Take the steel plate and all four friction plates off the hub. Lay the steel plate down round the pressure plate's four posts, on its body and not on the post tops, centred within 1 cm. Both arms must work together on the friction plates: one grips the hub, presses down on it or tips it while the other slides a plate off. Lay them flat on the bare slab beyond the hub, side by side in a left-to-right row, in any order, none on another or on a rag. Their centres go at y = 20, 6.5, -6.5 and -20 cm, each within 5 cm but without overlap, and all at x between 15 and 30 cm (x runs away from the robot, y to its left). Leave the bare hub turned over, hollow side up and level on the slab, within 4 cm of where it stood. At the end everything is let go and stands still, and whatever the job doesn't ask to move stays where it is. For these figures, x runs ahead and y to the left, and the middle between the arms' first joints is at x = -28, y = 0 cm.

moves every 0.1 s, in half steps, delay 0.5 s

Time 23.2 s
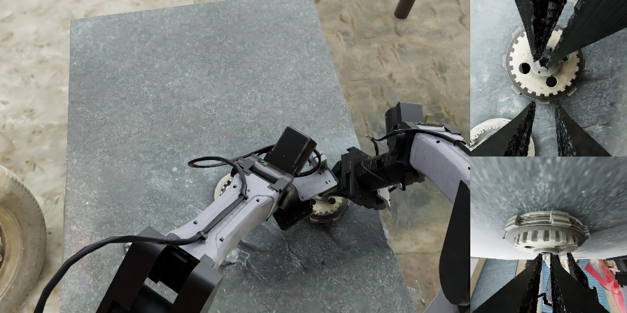C564 R544692325436577506491500400015 L531696317537591517544499410030

R502508494
R503508493
R504508495 L502500501500500500480
R505508493 L502502501500500500480
R502508494 L501502498497500501489
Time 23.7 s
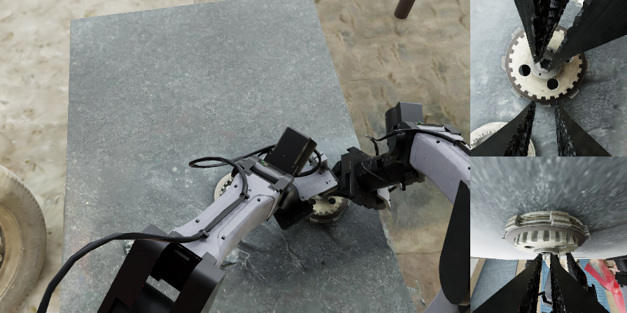C564 R544692325436577506491500400014 L531697318538591518543500410030

R502508494 L498500499499500502495
R503508493 L498502499
R505508493
R505508493 L498496499499500502505
R502508494 L498490499
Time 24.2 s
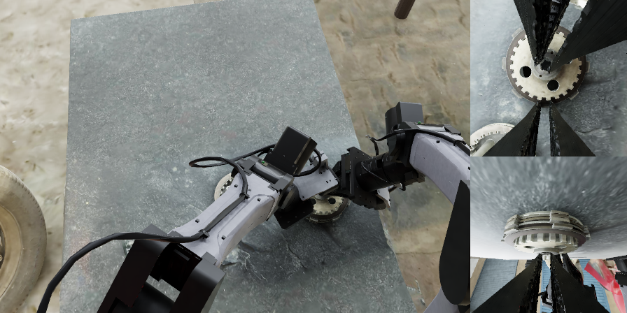C564 R544692325436577506491500400014 L532697318538591518543500410015

R503508493 L498474499
R503508493 L498458499
R505508493 L498448499
R503508493 L498446499
R503508493 L498452499
R503508493 L498458499
R503508493 L498462499
R503508493 L498462499
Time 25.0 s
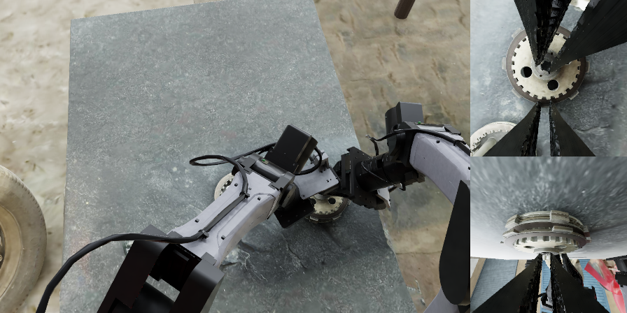C564 R544692325436577506491500400014 L532695318538591517543499410015

R507492494 L500462500503500497490
R510478496 L501462503
R522442499 L500458500
R535408500 L501452503
R551384502 L494442515503492497490
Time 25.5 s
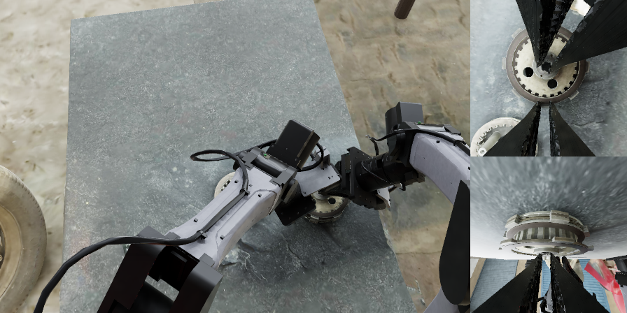C564 R544692325436577506491500400014 L531694318537592516543498410015

R560376493 L487436525503484497490
R551398478 L476444546503466497490
R537416470 L464460565503448499490
R515438469496496500500 L470476587500434500490
R504450476 L484490600499426502490
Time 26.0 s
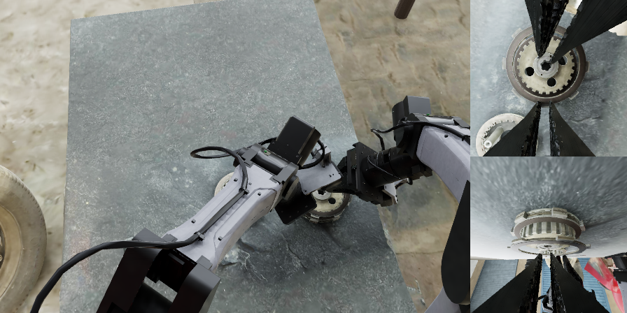C564 R548685327437577506490500400014 L531690319537592516543499410015

R501456483 L502522598496426505490
R502458490 L507558586490430509490
R503458493 L502592566487444510490
R502458494 L501604555489458511490
R502462494 L500604537492472509490
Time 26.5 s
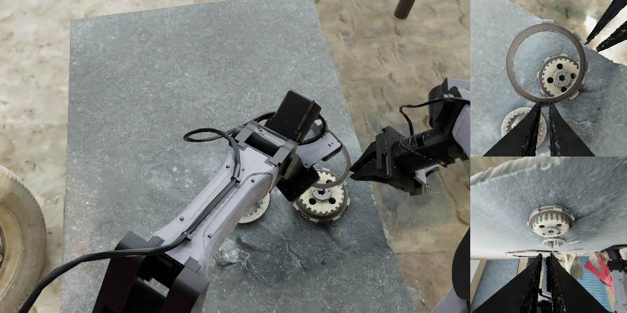C564 R555677326437577504491497400014 L532677331537588529562500422015

R500470494 L500598530496482509490
R500480496 L498582521499486508490
R501492498 L500568522504488506490
L501552522507490503490
R501504503 L500548520507490503490
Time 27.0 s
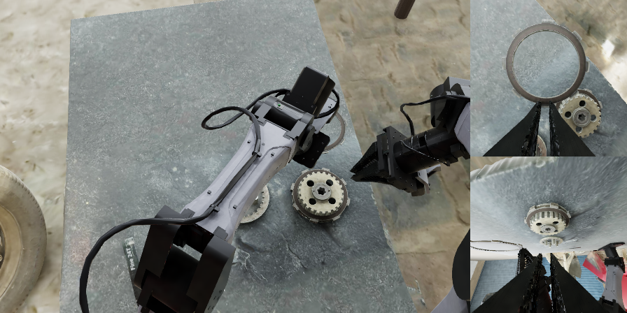C564 R556673325437577504491497400014 L535689345527591533581497442015

R501502503 L497550512503490503490
R501502503 L495552507500490504490
R501502503 L493550506500490506490
R501502503 L493548506500492506490
R499502502 L494550504500492506490
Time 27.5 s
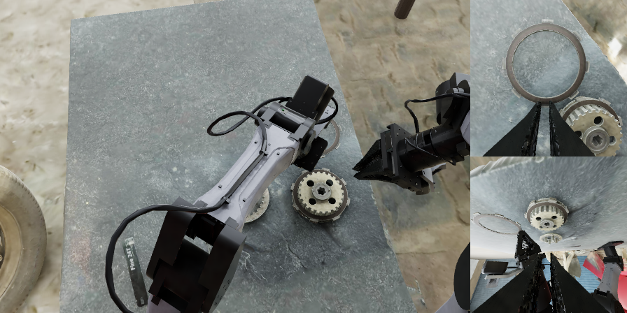C564 R556671324437578504491498400014 L535694347526590534582498443015

R499502502 L494550504500492506490
R499502502 L493546501500492506490
R501502503 L495532502498494506490
R499502502 L497512503
L498498504
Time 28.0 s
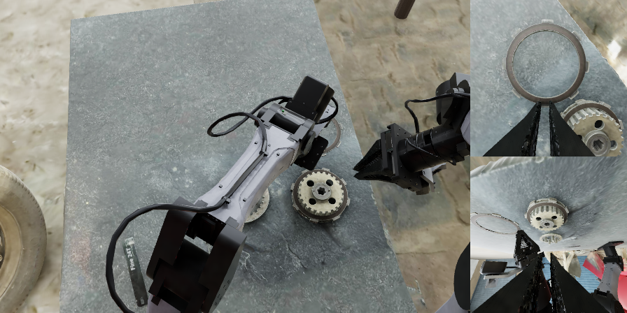C564 R556671324437578504491498400014 L535694348526590535582498443015

hold
hold
hold
hold
hold
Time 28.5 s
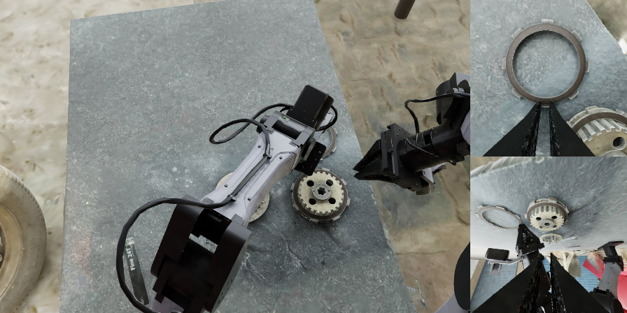C564 R556671324437578504491498400014 L535700348522591535584500446015

hold
hold
hold
hold
hold
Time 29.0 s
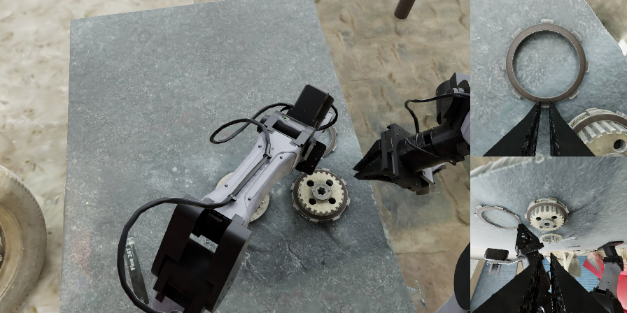C564 R556671324437578504491498400014 L535700348522591535584500446015

hold
L501498498500500500516
L501498498500500500516
L501488498500500500513
L500476500
R494510500 L498448495503504499500
R487518501 L495424491503508499500
R474538500 L482418466503522499500
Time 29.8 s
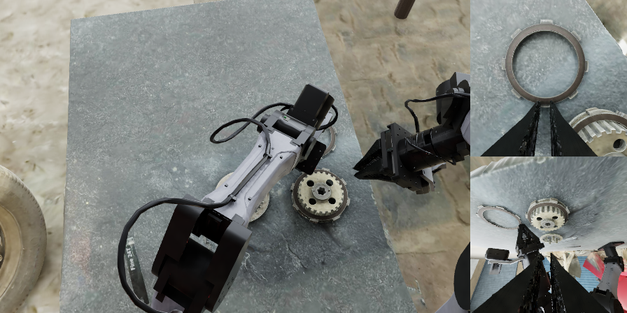C564 R556671324437578505491499400014 L535700348522591535584500446029

R458554495 L474402450506536496500
R450564496 L465404424508552492500
R449566502 L460410416509562489500
R459558509 L471424414513568486500
R469550511504506502500 L486438416513570484500
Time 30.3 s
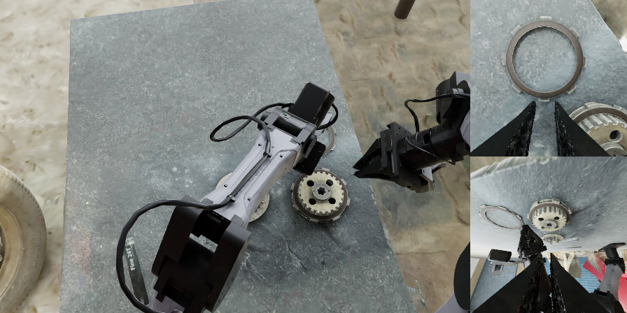C564 R555673325437578505491500400014 L533699346520593532584501445029

R484538513504506502500 L511452422513564484500
R492534508 L527462431513556484500
R497532503 L540474452513540484500
R498534499495504502500 L543486464513528484500
R498536495492502503500 L545484476513520484500
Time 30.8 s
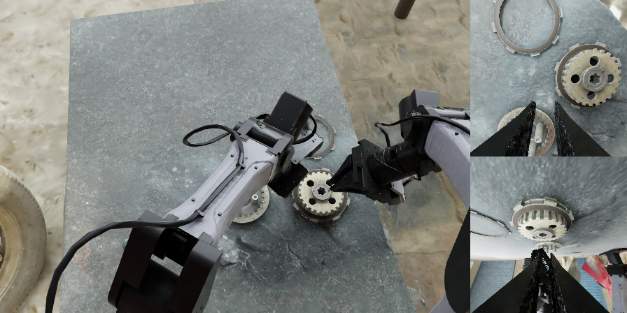C564 R546685324438578504493499400014 L523691326527594519561498421029

R499538493492502503500 L539478484513514484500
R499534491492502503500 L530466495513510484500
R498530490492502503500 L524462499513510484500
R497524492494502504500 L520462498511508485500
R495522491494502504500 L518462494510508487500
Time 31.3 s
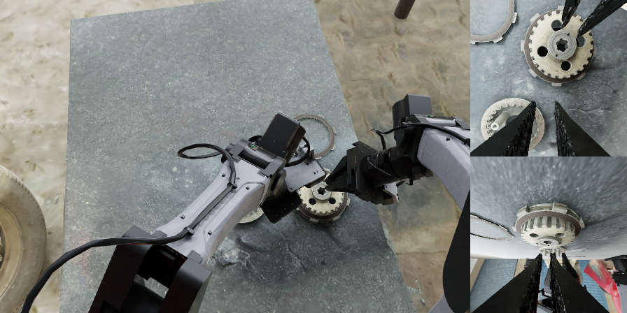C564 R546688325438578507492502400014 L525695317530594514547497412029

R496520490492502503500 L518462494508508486500
R496518490492502503500 L516462494508508486500
R496516490492502503500 L517464496507508488500
R496516490492502503500 L513470499508506491500
R496514490492502503500 L511484500504504495500
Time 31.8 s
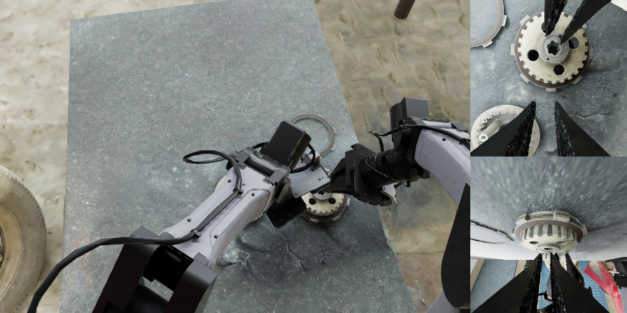C564 R546690325438578506492502400014 L526695317532594515546499411029

R496510494495502502500 L503498497
R497504497 L499506497
R499504497 L498506499
R499504497 L498506499
R499504497 L496506498
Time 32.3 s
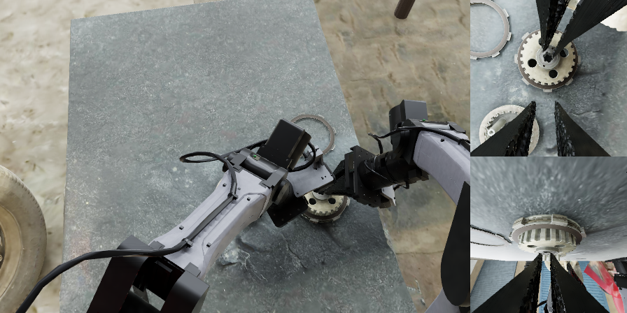C564 R546692325438578505491500400014 L528690317538591518543500410029

R499504497 L498506499
R501504498 L498506499
R501504498 L498506499
R501504498 L498506499
R501504498 L498506499
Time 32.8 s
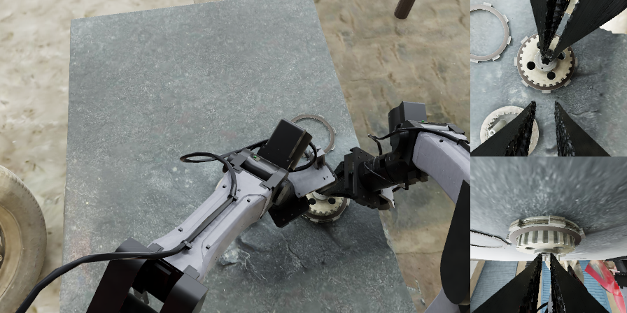C564 R545692325437578505491499400014 L529690317538591518543500410029

R501502498 L498506499
R503502499 L498506499
R503502499 L498506499
L498506499
L498506499
L498506499
L498504499
L498504499
L502510501
L507518503
L515530506500496500500
L519538510
L520534515503494499500
L516530520505494498500
L509520519505494498500
L507512520508494497500
L504506517507494499500
L503506514505494498500
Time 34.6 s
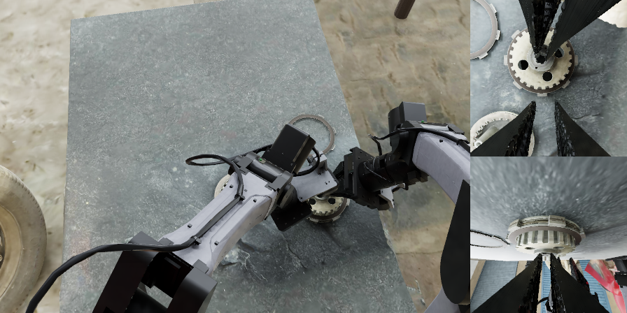C564 R545692325437578505491499400014 L531695316537592515542498409029

L500508511504494500500
L500508511504496500500
L498508510504496500500
L500508506
L497508503
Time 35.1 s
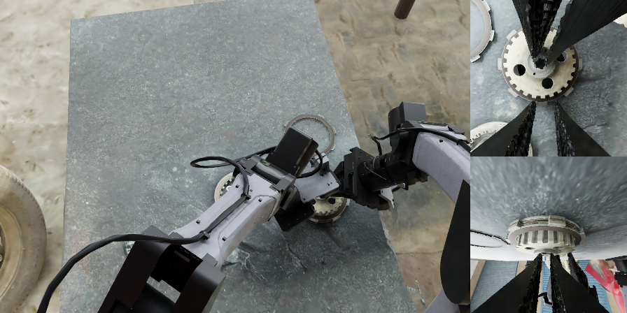C564 R545692325437578505491499400014 L532697317538591516542498409029

L497506501
hold
hold
hold
hold
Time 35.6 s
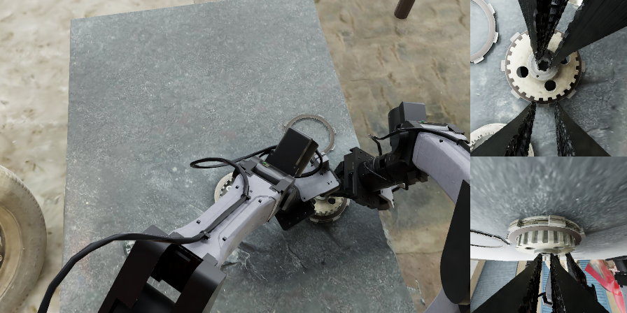C564 R545692325437578505491499400014 L532698318538591518544500410029

L500502500500500500481
L500502500500500500481
L499500497498500499489
L499500497498500499495
L499502497
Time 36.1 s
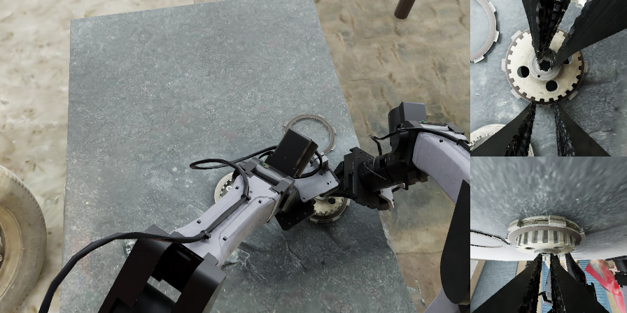C564 R545692325437578505491499400014 L532698318538591519544500410029

hold
L501496498498500499505
L501488498
L501470498
R501502498 L499454497
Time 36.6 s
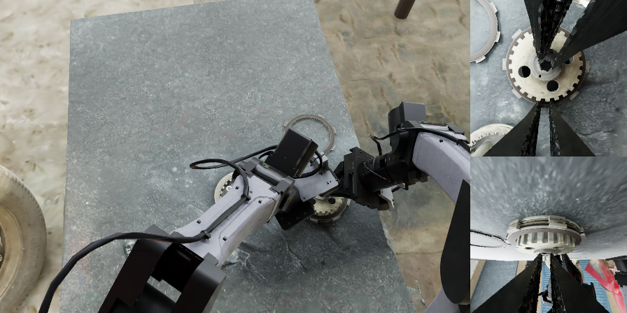C564 R545692325437578505491499400014 L532698318538591519544501410015

L499442497
L502432501
R503502499 L504436502
R503502499 L504440502
R503502499 L504444502
R503502499 L505444504
R507488499 L505442504504502495490
R510472498 L505442504504502495490
R521438496 L505440504504502495490
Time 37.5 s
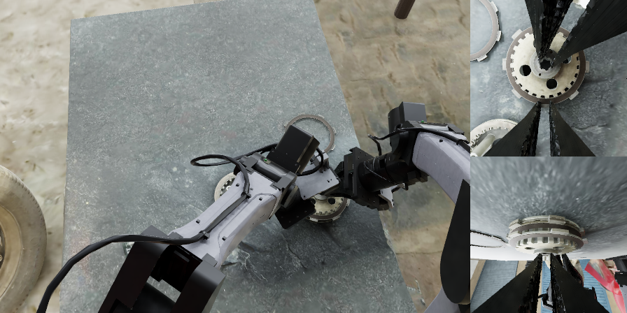C564 R545692325437577505491499400014 L531696318536592517545499411015

R532404496 L504442502504502495490
R548380499 L495442513504500495490
R558368496508496501500 L484446522
R549386486508494501500 L458456543503498497490
R536404481508494501500 L432464563503494497490
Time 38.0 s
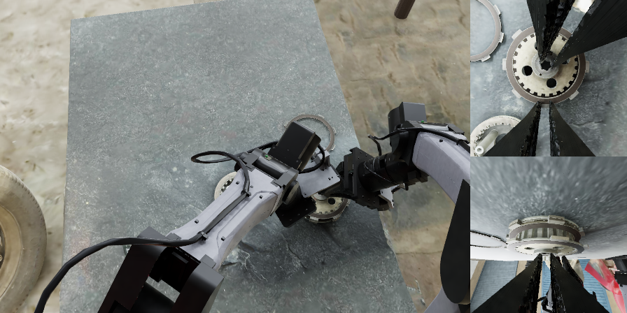C564 R545692323437578503490496401014 L531693317535592516545498411015

R515428480506492500500 L407478580503494497490
R503440484508494501500 L401492586503494497490
R500446494511494500500 L403506585501498498490
R501448498513496501500 L409524581496500500490
R502450501513498499500 L420552570493504501490
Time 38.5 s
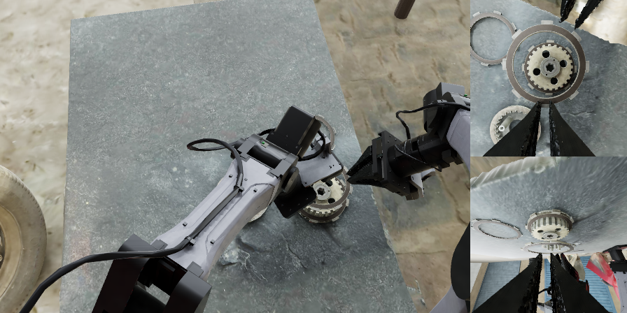C564 R556678325437578503489494401014 L525683324536591519549499413015

R501450503513498499500 L429570559491504501490
R501454503513498499500 L445590542491506501490
R501466503511498500500 L461600536494508500490
R500484500 L478598527496510498490
L488592528500510496490
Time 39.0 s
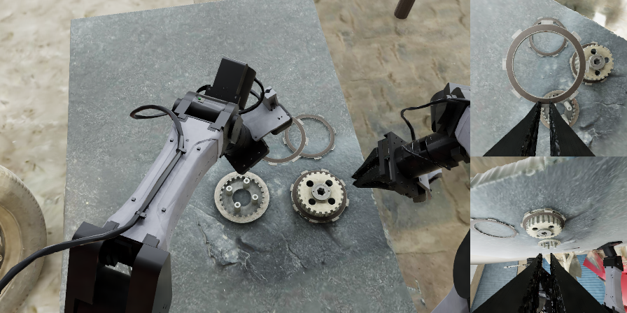C564 R556677323437578500491492401014 L506677341535590527556502417015

L497582523502508496490
R497502501 L499580517502508496490
R497502501 L501576509499506497490
R497502501 L500572506499506497490
R497502503 L498564504499506497490
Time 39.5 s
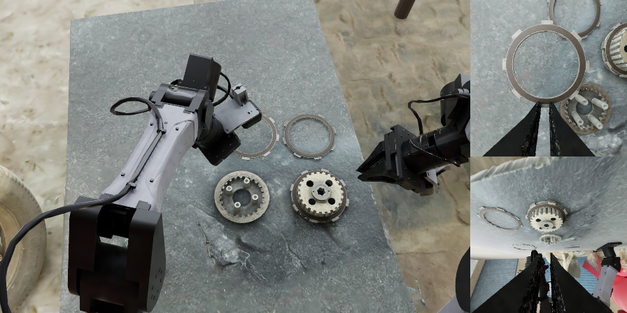C564 R557671323438578504492499400014 L497690347534591522556500417014

R497502501 L498558504499506497490
R497502501 L498554504497506497490
R497502501 L498552504497504497490
L499552502497504497490
L497546501
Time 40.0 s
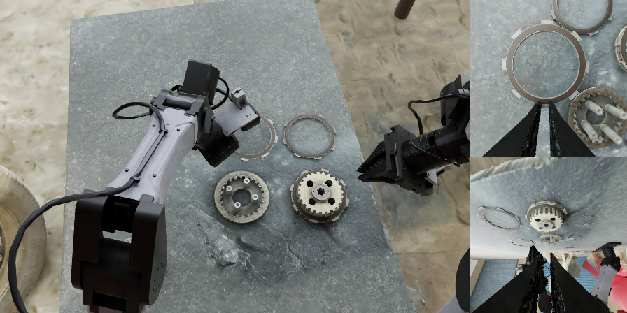C564 R557671323438578504492499400014 L497694348534591523555501417014

L498530499
R499504502 L501508503
R499504502
R499504502
R500504500
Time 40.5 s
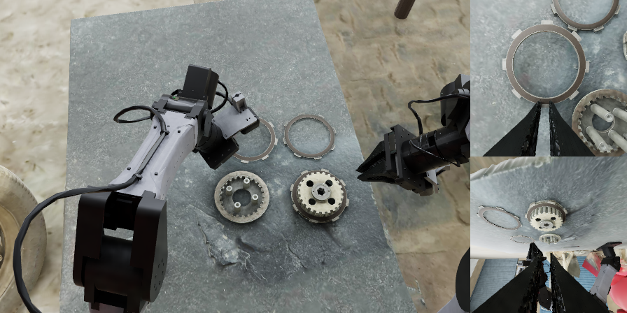C564 R557671323437578504492499400014 L497699348535591522554499416014

R499504502
R500504500
hold
hold
hold
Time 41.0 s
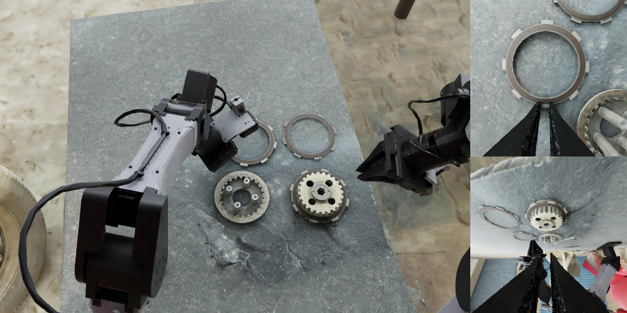C564 R557671323437578504492499400014 L497700348536590522554499416015

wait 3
L499498497499500502516
L499498497499500502516
R493508501 L499488497499500502512
R487516501 L499478497
R472534504 L502448494
R456546505 L507418494
R446556510 L520390484502502501500
R445556518 L531374474504504500500
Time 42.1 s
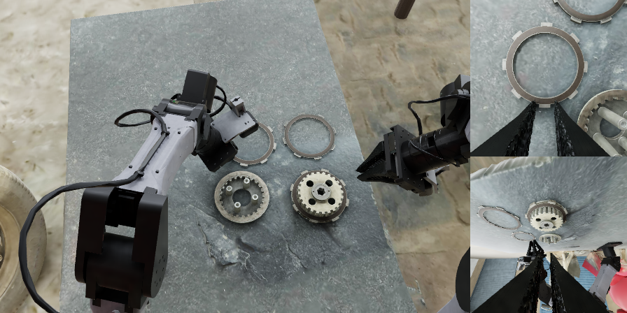C564 R557671323437578505492499400014 L497700348536590522554499416029

R458548523504506500500 L556386445507506499500
R469540526506508500500 L575396425509508499500
R485534524504508500500 L587424407507508499500
R495532517503506499500 L589454403507506499500
R500528515 L582474413509502499500
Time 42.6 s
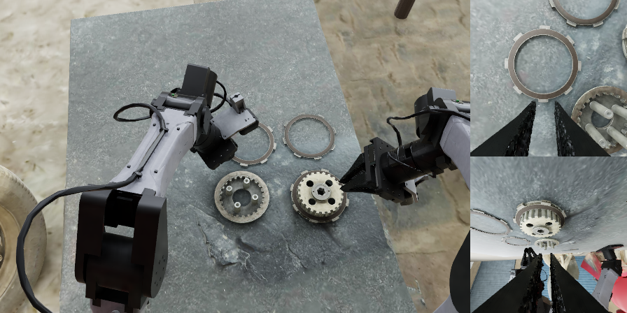C564 R547682321437578501494496400014 L498694345536592518552496415029

R501528509 L578480424511500500500
R501528507 L567476455516496498500
R502528505 L558476475519494497500
R502524505 L545480497519490497500
R502520505 L535486510519490497500
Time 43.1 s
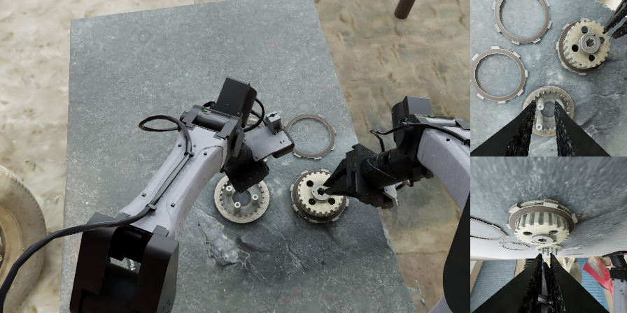C564 R545687323437578504492499400014 L515688325538592511543493410029

R502514505 L525482519518488499500
R500512504 L518482519516490498500
R501510503 L511480520515490500500
R502510501 L506480518513492499500
R502510501 L502478516513492501500
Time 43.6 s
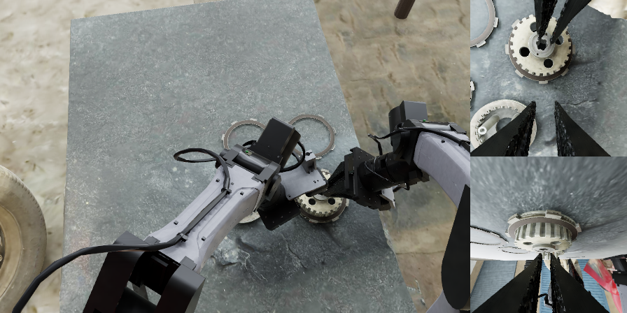C564 R545691324437578504492499400014 L526693314538592510540493409029

R500510500 L502476516511494500500
R500508500 L502476516511494500500
L502476516511494500500
L503476514511494500500
L502476512509496499500
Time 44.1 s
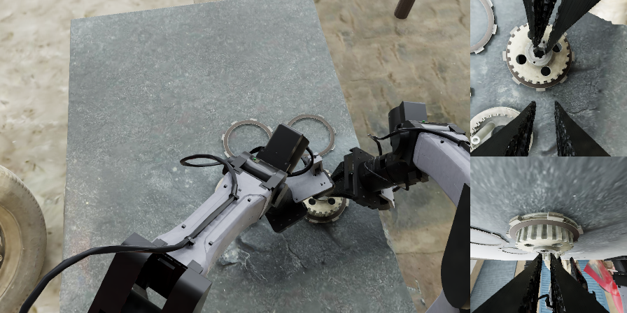C564 R545691324437578505492499400014 L528693314538591512542495409029

L503478508507498499500
L501482507
L500488504
L501496503
hold
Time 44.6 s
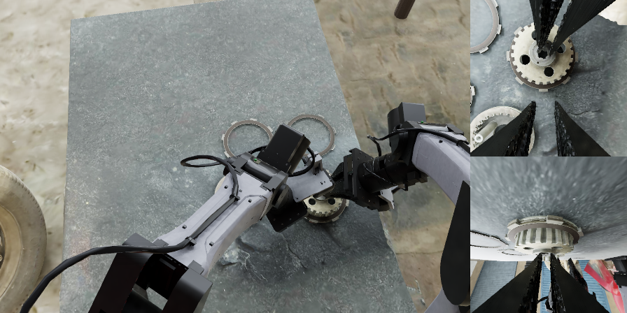C564 R545692324437578504491499400014 L528692315537592516544498410029

hold
L506504502
L508512506
L516526509500498500500
L523540512
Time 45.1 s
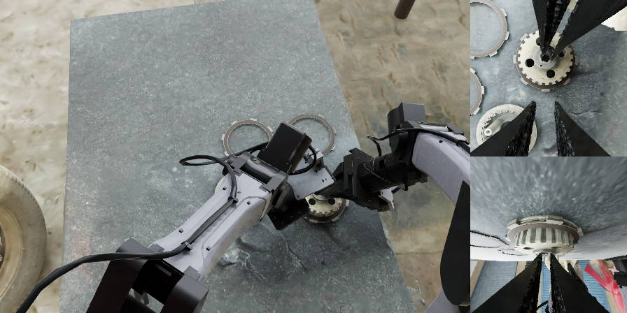C564 R545692324437578504491498400014 L528691316537591518544500410029

L521550511
L518560510
L509560508495498502500
L505554504494498504500
L502546501494498504500
L499546497494498504500
L499546497491500505500
L498548495491500505500
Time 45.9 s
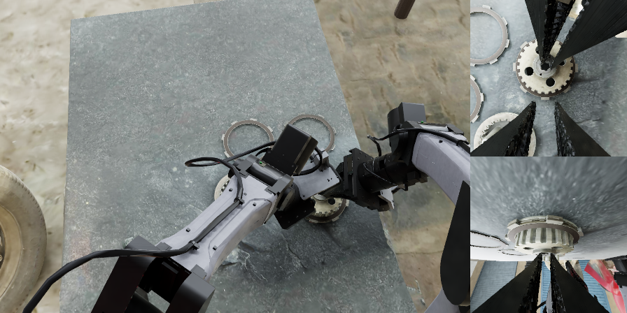C564 R545692324437578504491498400014 L531693318539590521545501411029

L497548492491500505500
L497548492491500505500
L497542492491500505500
L497530492494500504500
L498514495
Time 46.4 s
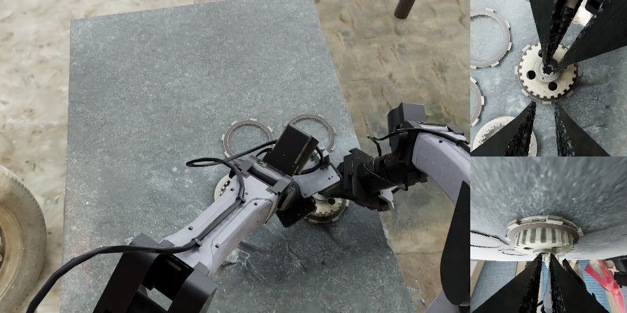C564 R545692324437578504491498400014 L532692319540589522545502411029

L499502497
hold
hold
hold
hold
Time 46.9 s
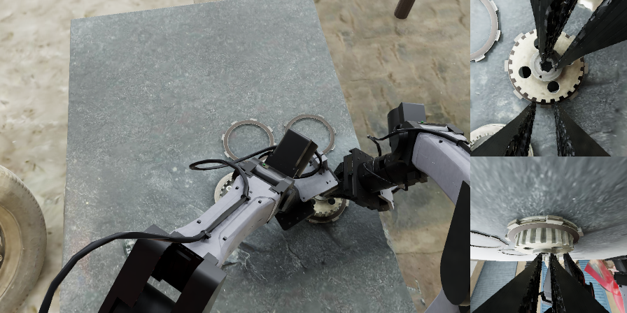C564 R545692324437578504491498400014 L532698318538591519545500411029

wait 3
L500500500500500500481
L500500500500500500481
L500500500500500500490
L500500500500500500495
hold
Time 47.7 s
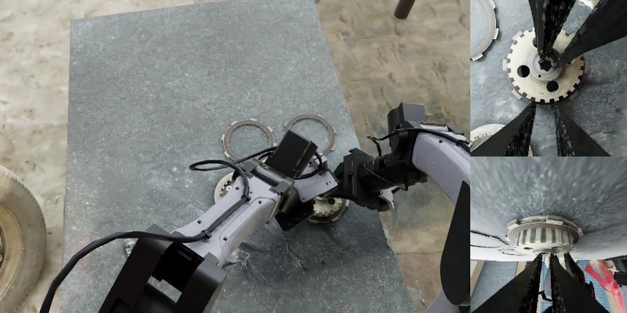C564 R545692324437578504491498400014 L532699318538591519545500411029

hold
L500494500500500500505
L500486500
L500466500
L500448500
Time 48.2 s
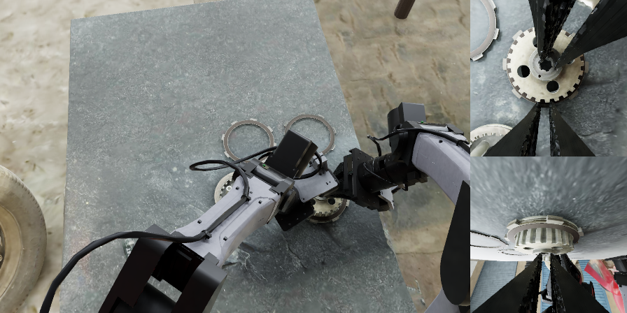C564 R545692324437578504491498400014 L532699318538591519545500411015

L500436500
L502426501
L502432501
L501438503
L503440503
L505440504506500496500
R504486500 L505440504506500496490
R507470499 L505440504506502496490
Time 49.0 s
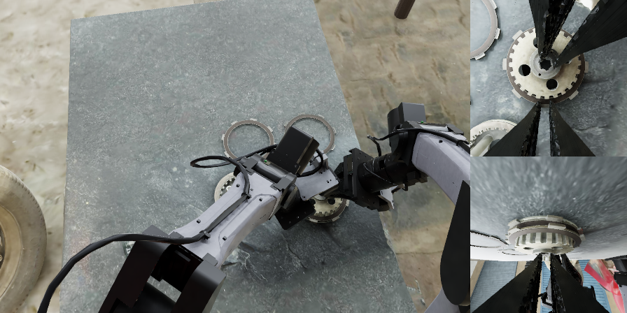C564 R545692324437578504491498400014 L531696318536592517546498411015

R519438497 L505432504506502496490
R532406496 L503428503506500496490
R549384497 L487434510506492496490
R559376488 L469444511503484497490
R549394477 L432462523500466500490
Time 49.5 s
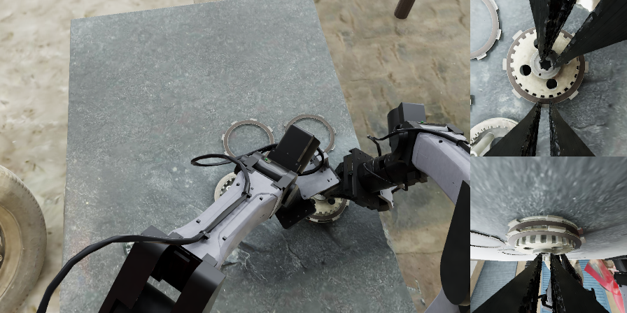C564 R545692324437578504491498400014 L531694317535592516546498411015

R536412472502494501500 L403470535500452500490
R515436469502492501500 L372484546500436500490
R505448474502494501500 L358500544499430502490
R500452480504494500500 L359508545499428502490
R501454487507496499500 L367508548502428501490
